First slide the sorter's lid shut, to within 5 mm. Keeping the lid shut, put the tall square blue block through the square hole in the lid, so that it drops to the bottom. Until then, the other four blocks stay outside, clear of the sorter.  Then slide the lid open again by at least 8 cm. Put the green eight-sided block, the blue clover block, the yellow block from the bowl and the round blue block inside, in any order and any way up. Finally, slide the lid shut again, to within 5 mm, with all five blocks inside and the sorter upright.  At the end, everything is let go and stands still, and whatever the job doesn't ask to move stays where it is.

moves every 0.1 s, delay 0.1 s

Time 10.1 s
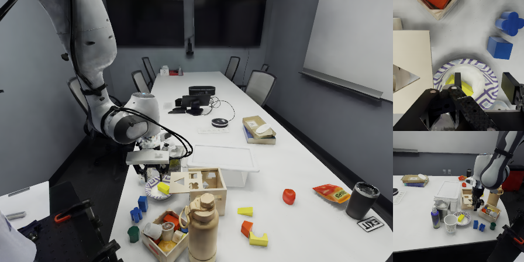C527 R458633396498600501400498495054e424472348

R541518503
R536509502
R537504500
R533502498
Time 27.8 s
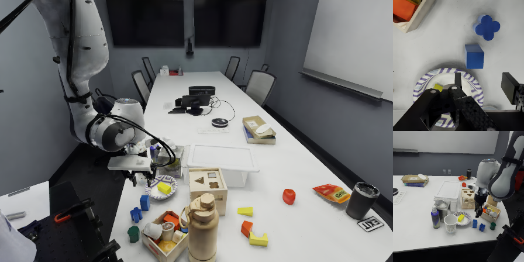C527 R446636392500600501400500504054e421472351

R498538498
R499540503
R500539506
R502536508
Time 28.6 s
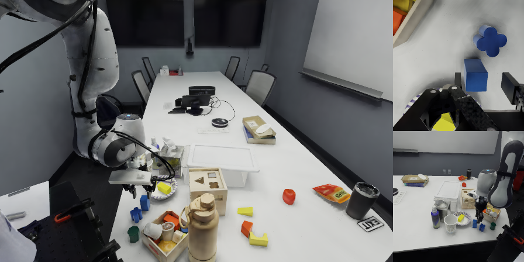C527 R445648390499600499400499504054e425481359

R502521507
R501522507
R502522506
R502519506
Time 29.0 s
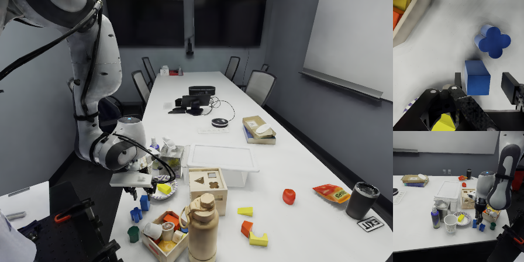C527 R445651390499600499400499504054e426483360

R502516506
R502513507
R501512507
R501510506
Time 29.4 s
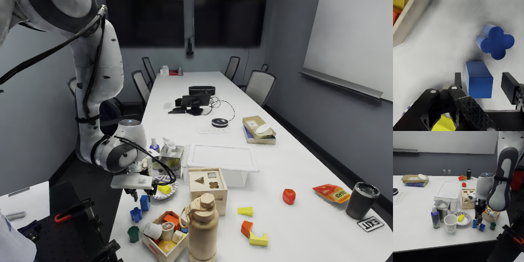C527 R445653391499600500400499505054e427486362

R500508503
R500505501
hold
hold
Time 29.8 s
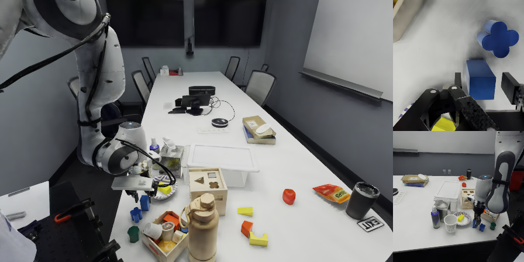C527 R445656392500600500400500505054e427488364

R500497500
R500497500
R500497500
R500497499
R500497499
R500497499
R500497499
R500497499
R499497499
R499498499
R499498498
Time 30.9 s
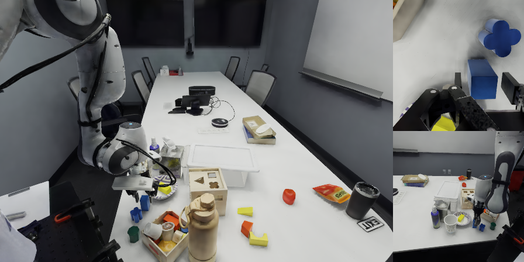C527 R445655392500600500400500505054e427488364

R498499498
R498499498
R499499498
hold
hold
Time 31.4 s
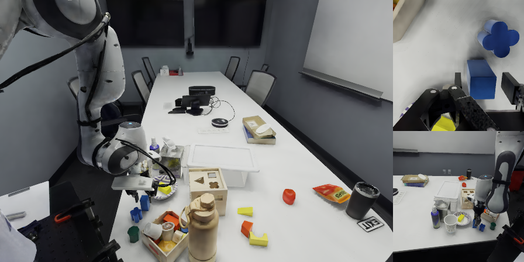C527 R445655392500600500400500505054e427488364

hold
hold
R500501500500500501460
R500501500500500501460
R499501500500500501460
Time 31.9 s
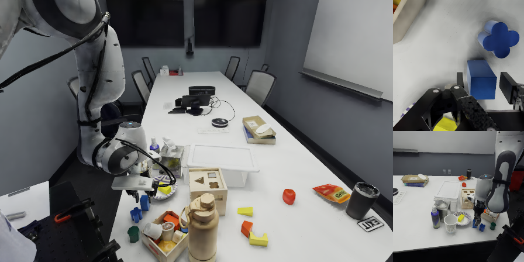C527 R445655391500600500400500505039e427487364

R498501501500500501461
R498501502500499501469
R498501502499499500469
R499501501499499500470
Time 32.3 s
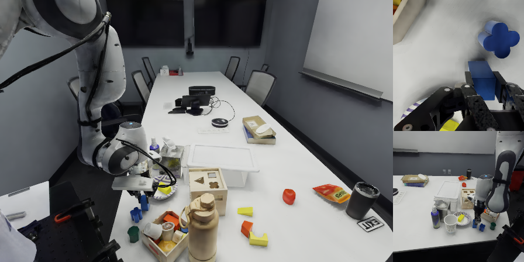C527 R445655391500600500400500506030e428487363

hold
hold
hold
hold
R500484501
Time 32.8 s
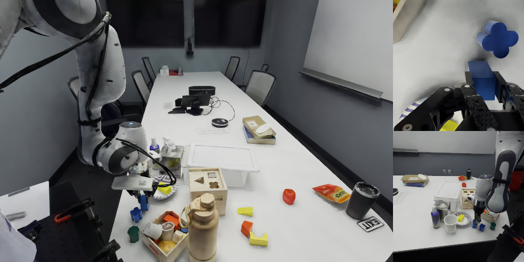C527 R445655391499600500400499505030e428487363

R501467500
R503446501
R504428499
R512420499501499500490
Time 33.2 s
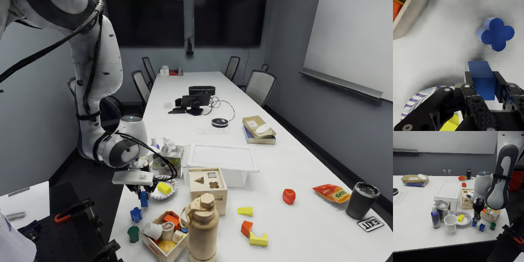C527 R446648393499600498400499504030e425482359

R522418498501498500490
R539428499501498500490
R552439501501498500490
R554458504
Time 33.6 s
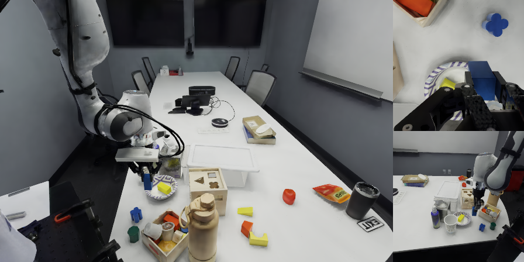C527 R455624394500600498400500501030e420467344

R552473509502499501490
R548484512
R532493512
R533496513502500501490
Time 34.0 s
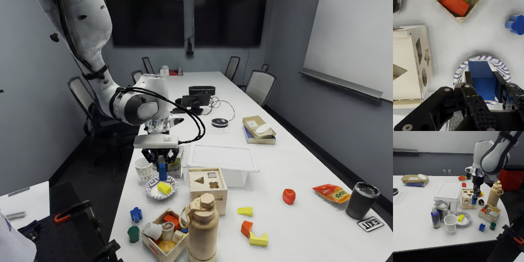C527 R470615395501600498400501499030e420464338

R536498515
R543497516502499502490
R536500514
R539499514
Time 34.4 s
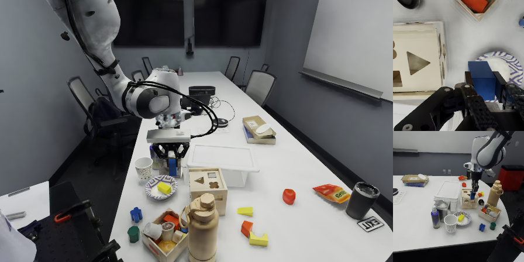C527 R480612397501600498400501498030e422465338

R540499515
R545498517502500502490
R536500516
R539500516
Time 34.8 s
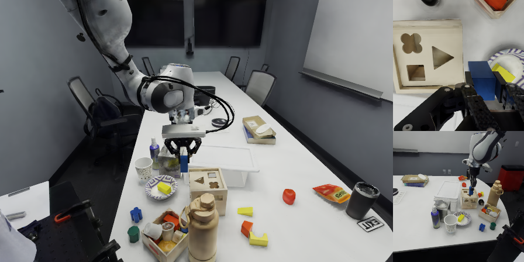C527 R490609399501600498400501496030e426468338

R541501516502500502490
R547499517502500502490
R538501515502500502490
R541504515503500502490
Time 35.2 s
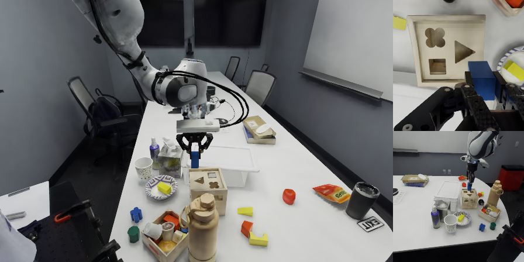C527 R501606402501600497400501495030e430471339

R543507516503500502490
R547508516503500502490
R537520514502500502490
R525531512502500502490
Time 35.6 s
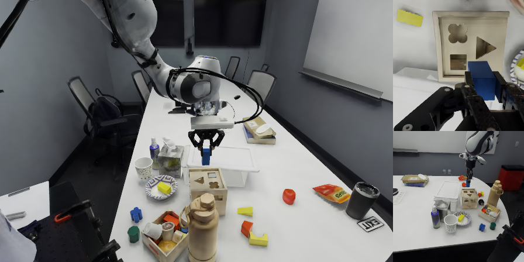C527 R510605404501600498400501494030e434474340

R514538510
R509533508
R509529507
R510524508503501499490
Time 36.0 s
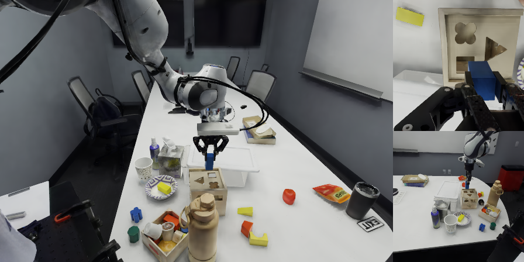C527 R512612404498600497400498494030e439480343

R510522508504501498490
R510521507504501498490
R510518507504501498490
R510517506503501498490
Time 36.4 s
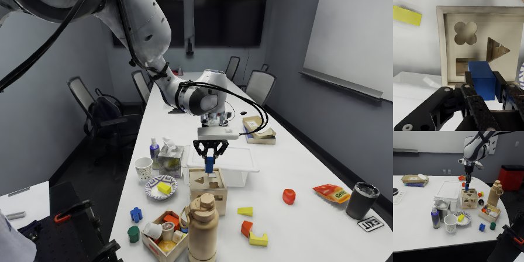C527 R512616405498600497400497494030e441482344

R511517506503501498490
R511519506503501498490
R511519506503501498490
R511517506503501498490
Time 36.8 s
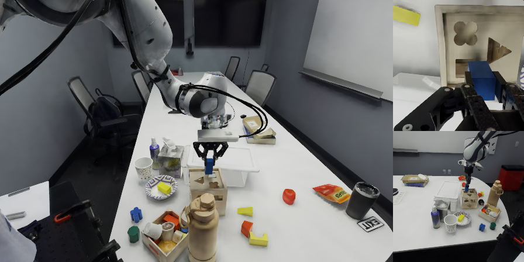C527 R512618405497600497400497494030e441483344

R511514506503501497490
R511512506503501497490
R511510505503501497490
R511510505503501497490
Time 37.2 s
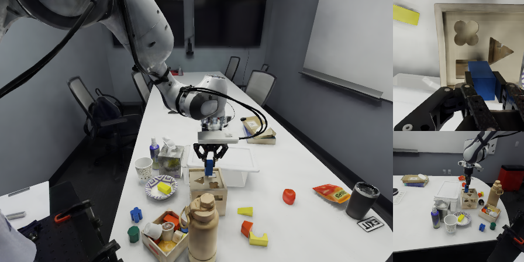C527 R513620405498600498400497494030e442484345

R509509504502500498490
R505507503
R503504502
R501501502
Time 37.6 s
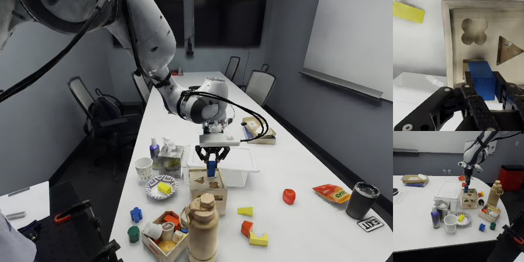C527 R515622406499600499400499494030e443486345

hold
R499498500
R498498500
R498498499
